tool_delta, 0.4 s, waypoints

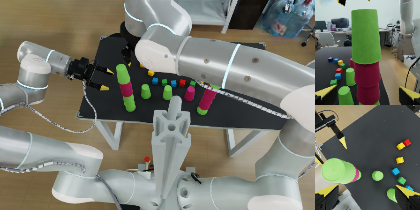R -96 586 574, -25 95 20, 67 2 74, 73. L -240 721 559, 93 35 -14, -14 -1 -99, 85. Camera 962, 0 86 51, 100 0 0

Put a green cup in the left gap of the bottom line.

R529438508500494493499 L500500500500500500500
